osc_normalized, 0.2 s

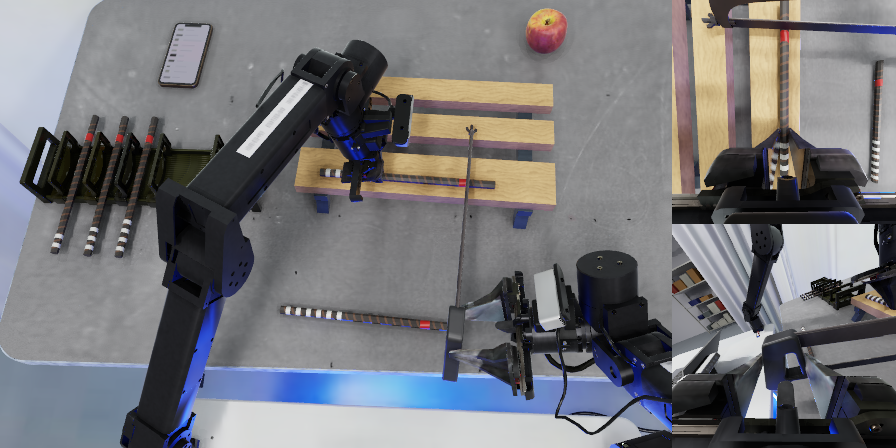R 160 -83 133, -2 97 -25, 93 -8 -36, 56. L 419 28 84, -4 -30 -95, -100 8 1, 12. Camera -16 0 863, 41 10 -91, 5 -99 -9

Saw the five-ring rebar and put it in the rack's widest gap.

[0.042, -0.107, 0.118, -0.132, -0.056, -0.079, 0.66, 0.000, 0.000, 0.000, 0.000, 0.000, 0.000, 1.00]
